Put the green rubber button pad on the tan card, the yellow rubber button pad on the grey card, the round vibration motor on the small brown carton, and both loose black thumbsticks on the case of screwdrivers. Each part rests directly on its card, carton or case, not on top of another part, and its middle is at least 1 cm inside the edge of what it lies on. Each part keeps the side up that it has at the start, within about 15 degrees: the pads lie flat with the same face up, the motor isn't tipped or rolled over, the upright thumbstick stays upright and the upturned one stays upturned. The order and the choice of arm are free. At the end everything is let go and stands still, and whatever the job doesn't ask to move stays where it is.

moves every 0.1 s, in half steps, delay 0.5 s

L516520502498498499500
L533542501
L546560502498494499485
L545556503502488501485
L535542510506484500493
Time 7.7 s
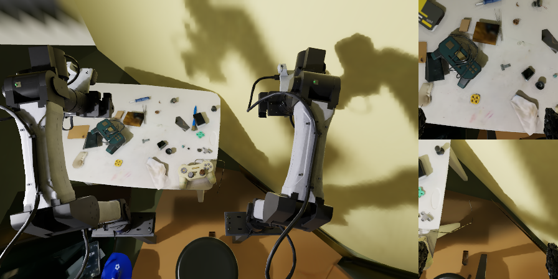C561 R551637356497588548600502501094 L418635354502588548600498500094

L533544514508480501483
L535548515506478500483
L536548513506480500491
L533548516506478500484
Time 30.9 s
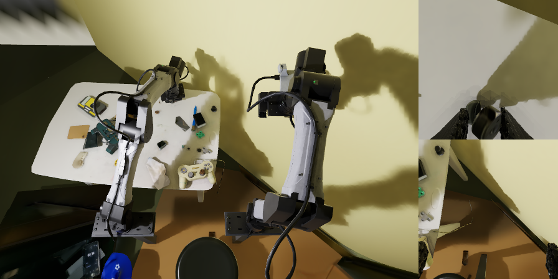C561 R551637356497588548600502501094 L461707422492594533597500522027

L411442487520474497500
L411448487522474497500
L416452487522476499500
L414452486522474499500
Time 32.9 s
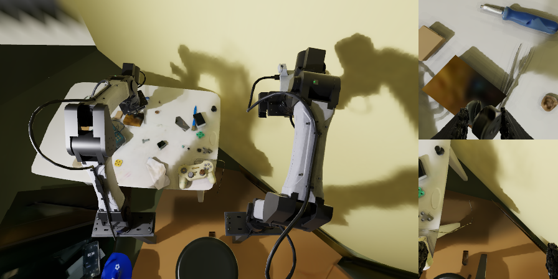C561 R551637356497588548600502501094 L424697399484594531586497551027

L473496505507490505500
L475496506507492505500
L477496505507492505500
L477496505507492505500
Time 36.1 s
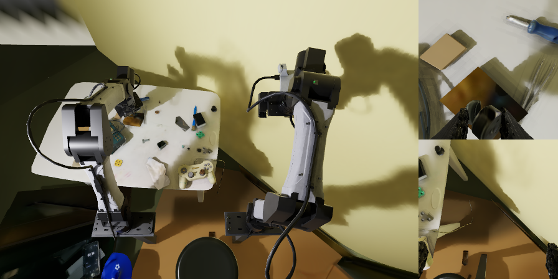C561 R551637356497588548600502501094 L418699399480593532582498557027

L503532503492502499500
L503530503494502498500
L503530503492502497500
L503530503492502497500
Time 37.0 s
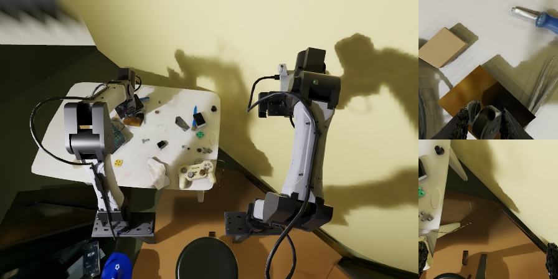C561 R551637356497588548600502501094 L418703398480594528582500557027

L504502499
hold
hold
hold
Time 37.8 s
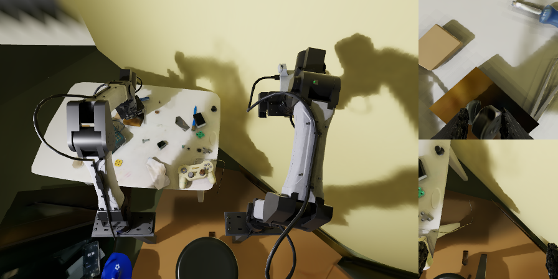C561 R551637356497588548600502501094 L418705399481594527582500557027

hold
hold
hold
L500484500504500501500
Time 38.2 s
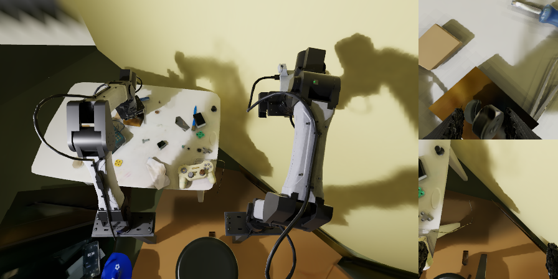C561 R551637356497588548600502501094 L418705399481594527582500557040

L500468500508500501500
L500452500510500501500
L500436500514500503500
L507420498518500502500
L515408495519500500500
L541420485515498499500
L565438472508498494500
L572460466502498494500
L574472459496496492500
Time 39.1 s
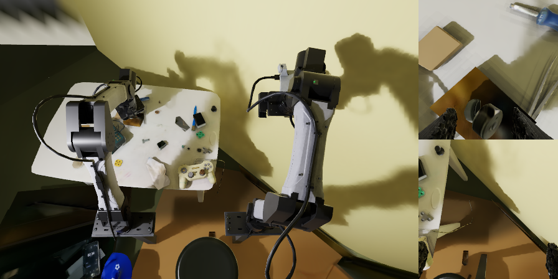C561 R551637356497588548600502501094 L418703399481594529582499557045

L574476454494492492500
L576476453495492490500
L584474454494492487500
L584472456494492487500
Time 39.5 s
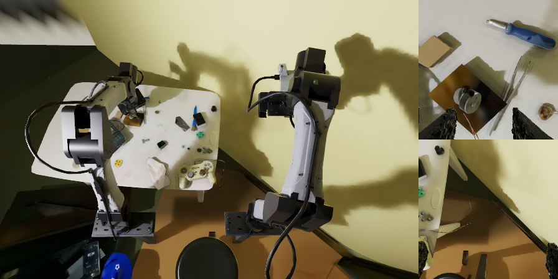C561 R551637356497588548600502501094 L424694400483591537583494555045

L581470459494492487500
L584468462495492485500
L586472461493492485500
L582478459490492486500
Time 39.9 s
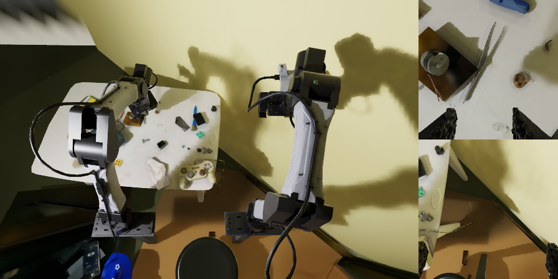C561 R551637356497588548600502501094 L436694396486593533584493554045

L584486456488492487500
L584492456486490486500
L580502454483492488500
L578508454481492489500
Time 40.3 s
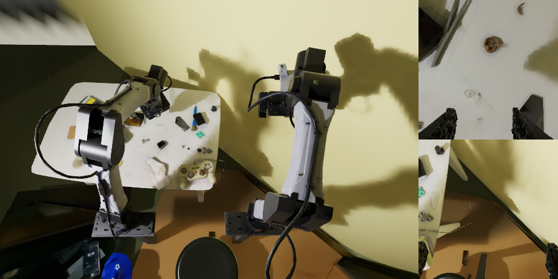C561 R551637356497588548600502501094 L450692392492595531583489554045

L581512452478492490500
L578510454479492493500
L579516452479492494500
L573522450476492496500
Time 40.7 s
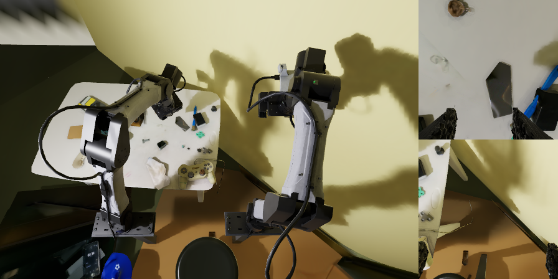C561 R551637356497588548600502501094 L464689389499596530582484555045

L566526453477492498500
L543522458481492500500
L526528463480492501500
L516530467482492504500
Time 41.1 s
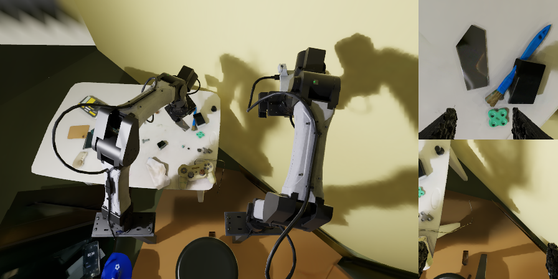C561 R551637356497588548600502501094 L478690386504597524581483556045

L514532473482494504500
L513532469483496507500
L511526468483496505500
L509520469485496505500
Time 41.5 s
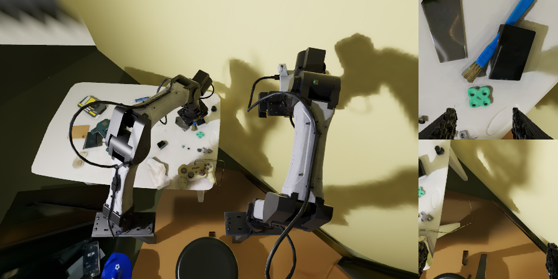C561 R551637356497588548600502501094 L489694382507598517581484557045

L506518472485496505500
L506518472487496506500
L506518470487496506500
L504516470487496506500
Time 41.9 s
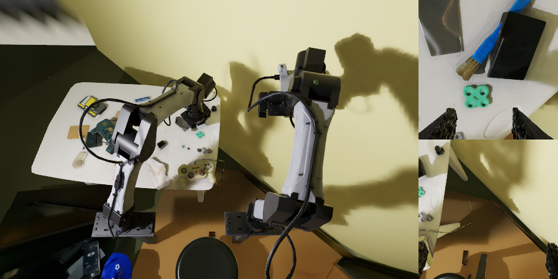C561 R551637356497588548600502501094 L491698382506599513580487559045

L501510473488496504500
L499506474490496505500
L496504475490496505500
L494504475490496505500
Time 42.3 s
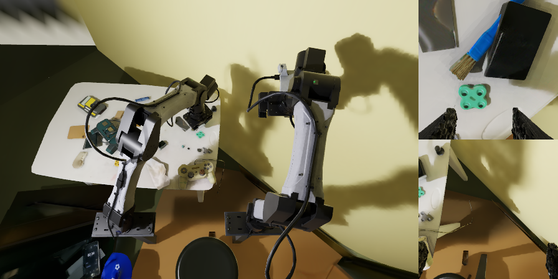C561 R551637356497588548600502501094 L493701381506599510580489559045

L494504475490498505500
L495504477492498506500
L498504482494500504500
L500504489
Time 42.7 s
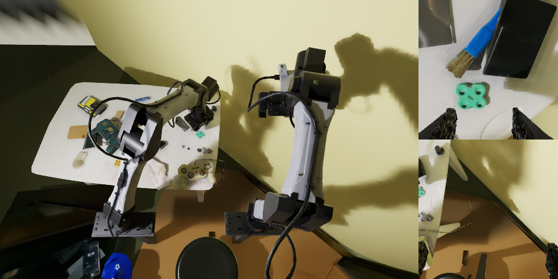C561 R551637356497588548600502501094 L494702381506599509580490560045

L497502497
L497502501
hold
hold
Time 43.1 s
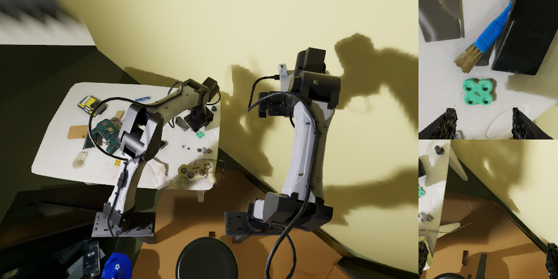C561 R551637356497588548600502501094 L493702379504600506579493561045

hold
hold
hold
L499516502497500501500
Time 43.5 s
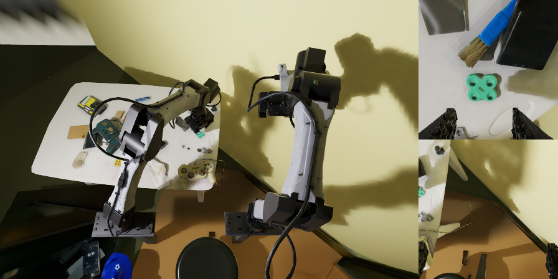C561 R551637356497588548600502501094 L493702377503600505579495561045

L500528500
L500536500495500502500
L502528501
L503524503497500501500
L504520506
L504520506500500500500
L506512506
L507510509
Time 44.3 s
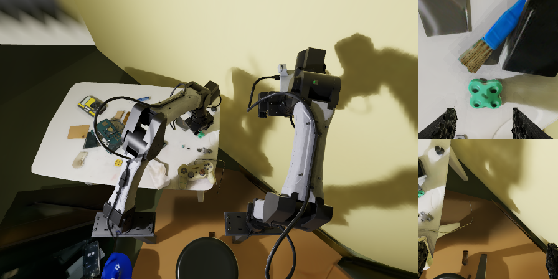C561 R551637356497588548600502501094 L493706377501600502579498561045

L507508509503500499500
L507510511
L507510511
L506508508503500499500
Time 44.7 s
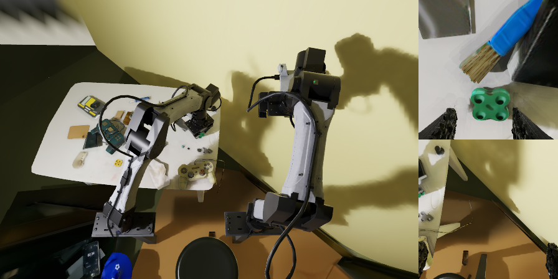C561 R551637356497588548600502501094 L492710376499600499579501561045

L506506508
L506506508
L506506508
L506506508503500499495
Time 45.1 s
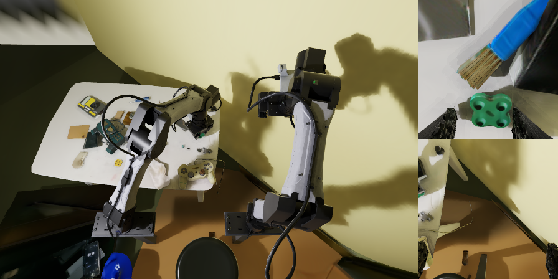C561 R551637356497588548600502501094 L492711376499600498579502561045

L506506508503500499495
L504506508503500499494
L502506505500500500494
L501506504500500500494
L499506502500500500494
L496506499499500502494
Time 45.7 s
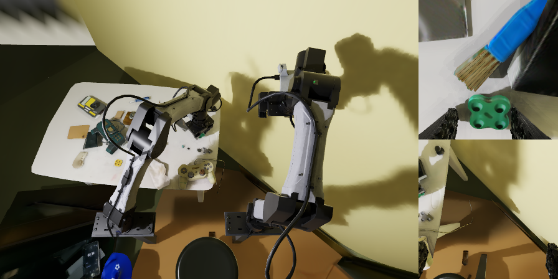C561 R551637356497588548600502501094 L493712377499600498579502561042

L497506497499500502494
L495506496499500502494
L495506496499500502494
L495506496499500502494
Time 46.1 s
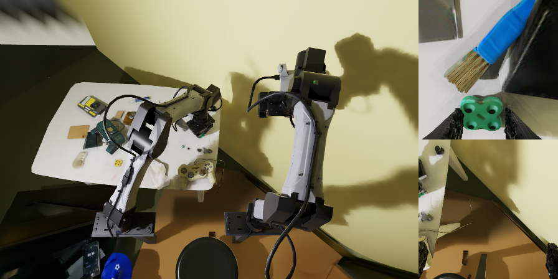C561 R551637356497588548600502501094 L494712378500600499579500561033

L495506496499500502495
L495506496499500502495
L495506496499500502507
L495506496
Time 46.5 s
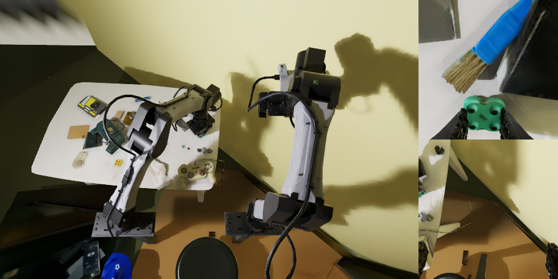C561 R551637356497588548600502501094 L494712378500600499579500561027

L495506496
L495506496
L495506496
L495506496
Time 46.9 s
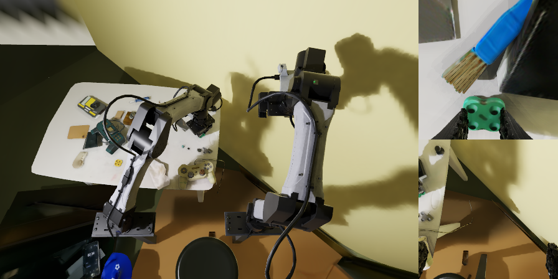C561 R551637356497588548600502501094 L494712378500600499579500561026

L495506496
L495506496
L495486496503500499500
L495468496505500498500
L497450497508500494500
L497432497511500493500
L494410498516500491500
L497386503520500486500
L486356510528500482500
L473340511532500482500
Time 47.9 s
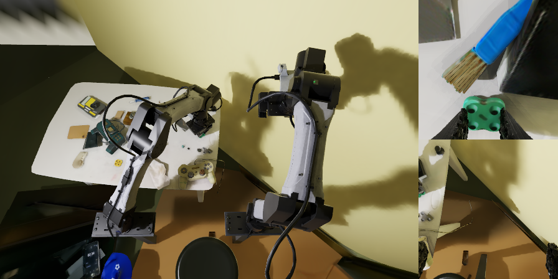C561 R551637356497588548600502501094 L494712378501600500579499561026

L447358511531500485500
L425382514527502489500
L417408513524502494500
L412432513522504497500
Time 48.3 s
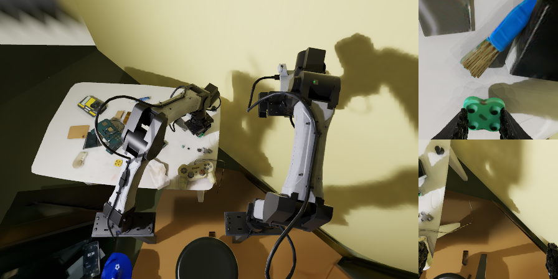C561 R551637356497588548600502501094 L493706376503600503579496561026

L413442511522506499500
L412446513522508499500
L411446517523508502500
L411448517522508504500
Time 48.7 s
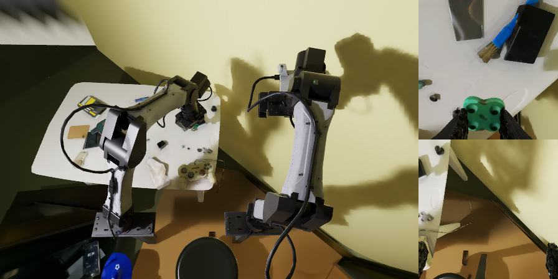C561 R551637356497588548600502501094 L485690377509599513577485562026

L412450515522508504500
L410452515521508506500
L406452513521508507500
L408452514521508507500
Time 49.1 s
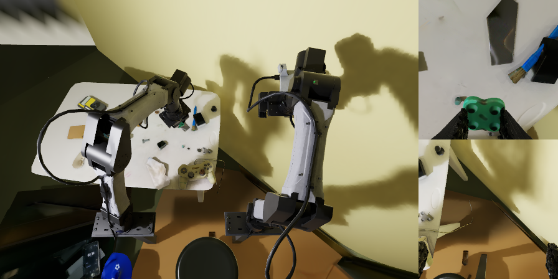C561 R551637356497588548600502501094 L471689376508598515577484562026

L409454512518508509500
L407454511517508510500
L407456511517508510500
L406456509517508512500
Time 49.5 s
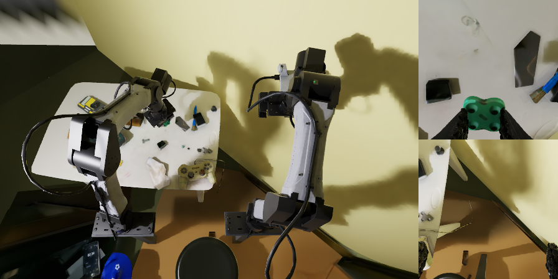C561 R551637356497588548600502501094 L457688377506598518577484562026

L404456508517508512500
L406456509517510512500
L406456509514510514500
L406456509512510513500
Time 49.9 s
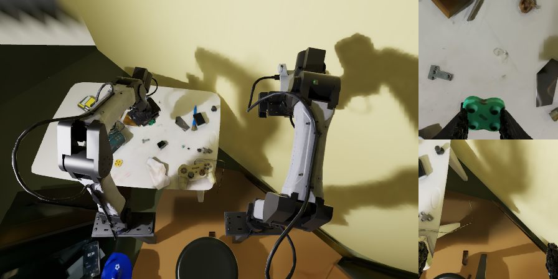C561 R551637356497588548600502501094 L443688378504598519577485561026

L407456509512510513500
L405456511510510514500
L404456513510510514500
L406458513508510513500
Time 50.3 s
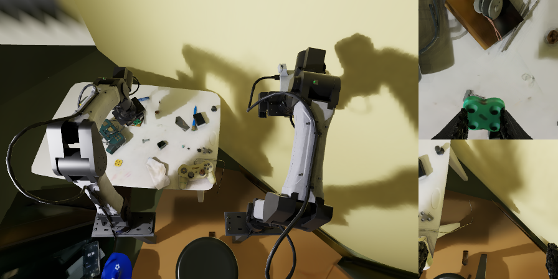C561 R551637356497588548600502501094 L428688379500598520578487562026

L405466511504508512500
L404470508500508513500
L407470505500510511500
L406470502499510510500
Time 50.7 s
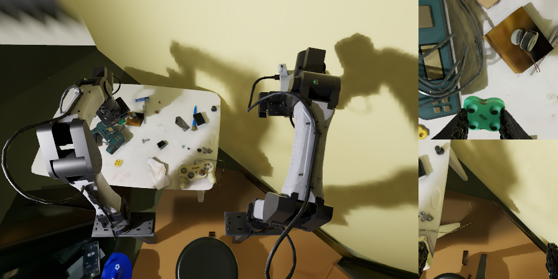C561 R551637356497588548600502501094 L414687379497598521579489561026

L407472499499510510500
L408472501497510509500
L411480498495510507500
L411486498494508506500
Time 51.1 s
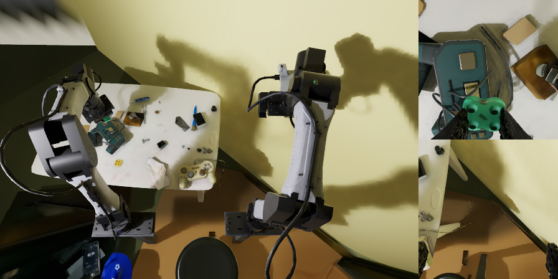C561 R551637356497588548600502501094 L399686381494597522579491561026

L415490495492508504500
L421506495489508500500
L428520493488508498500
L437528492486508497500
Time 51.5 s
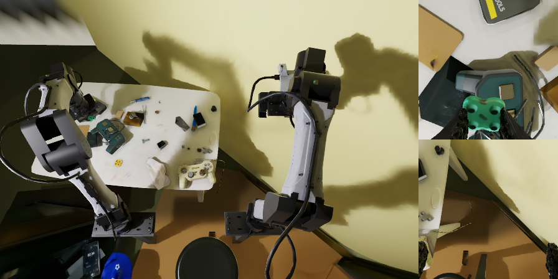C561 R551637356497588548600502501094 L384686381491598520580495560026

L457538491485508495500
L473538492487508493500
L484532492489508494500
L485522495491506495500
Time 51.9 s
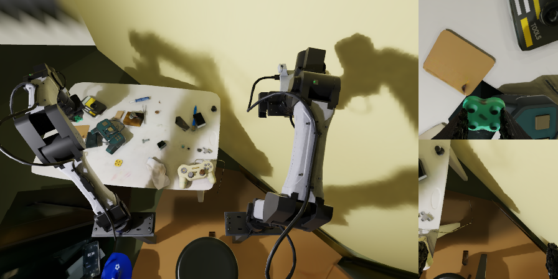C561 R551637356497588548600502501094 L370690382491598515580498560026

L486504497495506496500
L488498498497504497500
L491494495
L493496495497502497500
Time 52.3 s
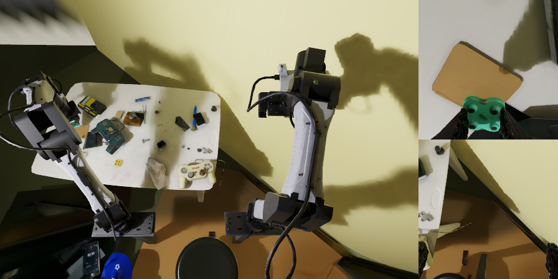C561 R551637356497588548600502501094 L363701382496600507581499559026

L495494496
L495494496497502497500
L496492494
L493488495
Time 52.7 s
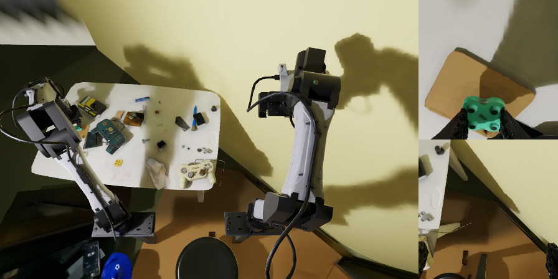C561 R551637356497588548600502501094 L362707382498600503581500558026

L495488496498502499500
L492490497
L492488497
L492486497
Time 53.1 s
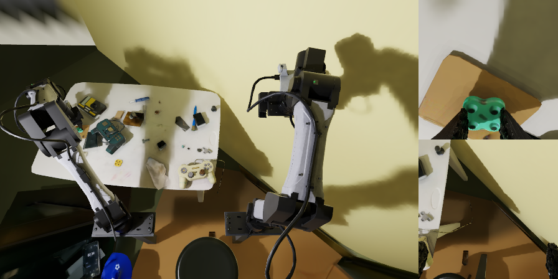C561 R551637356497588548600502501094 L363710381500600501581500558026

L492486497
L492486497
L492486497
L492486497
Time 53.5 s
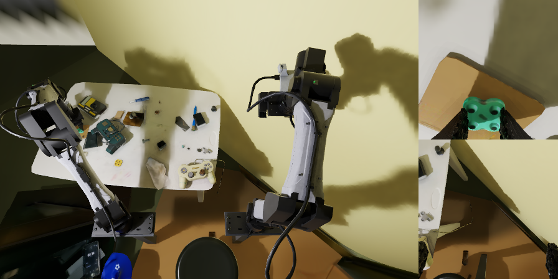C561 R551637356497588548600502501094 L363711381500600500581500558026

L494486498
L495486496
L499490496
L501492496
L501494498
L500494500
L499494502
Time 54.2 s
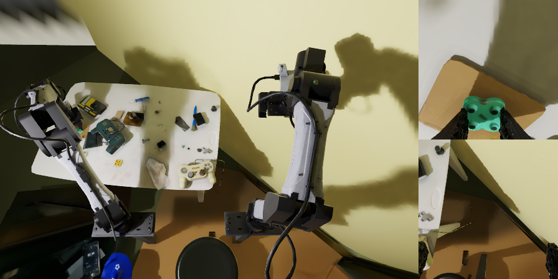C561 R551637356497588548600502501094 L362711381500600500582500558026

L499494502
L499494502
L499494502
L499494502
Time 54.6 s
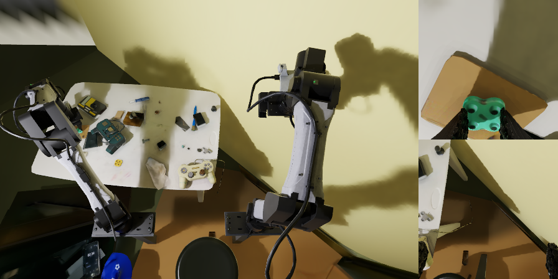C561 R551637356497588548600502501094 L362711381501600499582500557026

L499494502
L499494502
L499494502
L499494502
L499494502
L499494502
L499494502
L499494502
L499494502500500500520
L499494502500500500520
L499496502500500500511
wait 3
L500484500504500501500
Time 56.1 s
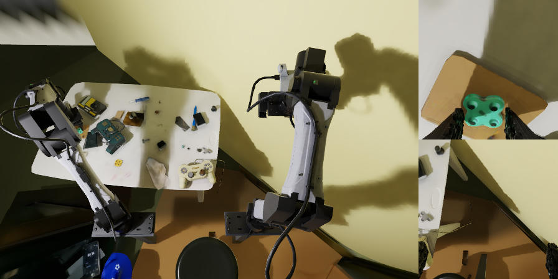C561 R551637356497588548600502501094 L362710381501600499582500557040

L500466500507500505500
L499450502511500506500
L500440500513500507500
L503442497513502507500
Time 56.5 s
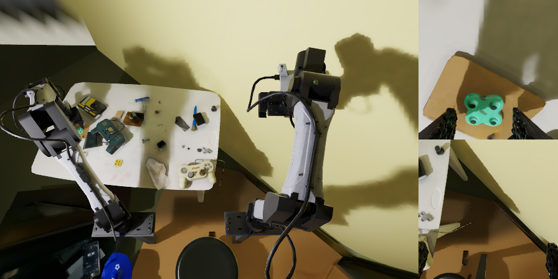C561 R551637356497588548600502501094 L362710381501600499582500557046

L507448492511506506500
L519440483514514507500
L531428477519522511500
L547436470525528513500
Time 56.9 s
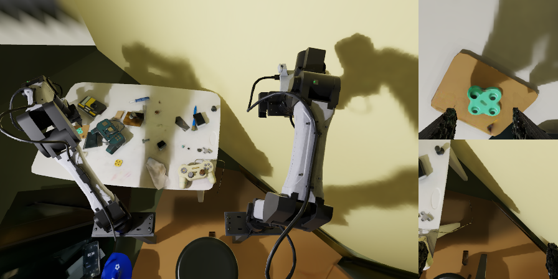C561 R551637356497588548600502501094 L361704382498600503582500557046

L554446475528530516500
L554466481527530514500
L557488489525534513500
L563500489526536511500
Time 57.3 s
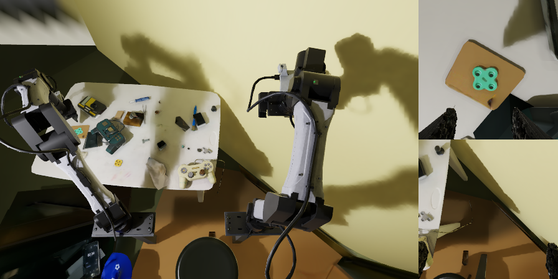C561 R551637356497588548600502501094 L363694379494599509583500555046

L564506487524536511500
L565500489526538509500
L567498492529538513500
L564500493528536510500
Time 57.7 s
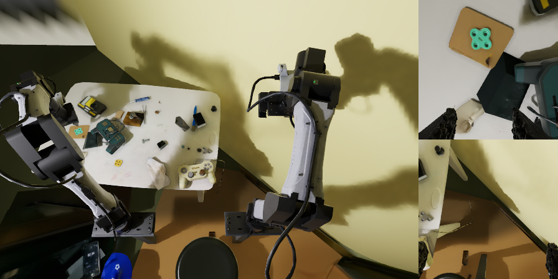C561 R551637356497588548600502501094 L371684369489598518589502546046

L567502490526538509500
L567504490526538509500
L568508488524536509500
L570516487523536508500
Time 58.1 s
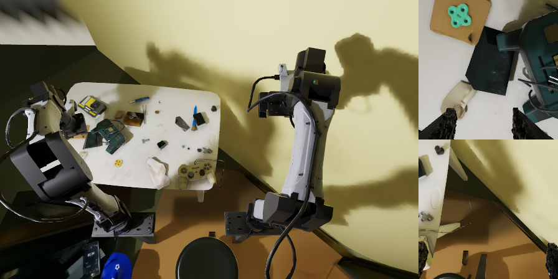C561 R551637356497588548600502501094 L382684361487596525595505532046

L568524488521536507500
L566530487517534506500
L560544492506532500500
L549550499501530498500
